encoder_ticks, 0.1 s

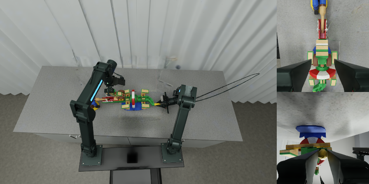R joints -17 137 78 -59 -61 -126, 338 -203 88, 0 90 -43, -100 0 0, 18. L joints -20 115 116 -85 -4 71, 383 133 296, 6 4 -100, 100 -1 6, 50. Camera -93 -45 1137, 46 -1 -89, -3 -100 -1
1852,3609,2935,1376,1357,616,18,1818,3354,3365,1076,2004,2856,50

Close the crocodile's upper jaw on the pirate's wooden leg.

1852,3609,2935,1376,1357,616,2,1820,3349,3326,1109,2004,2859,51
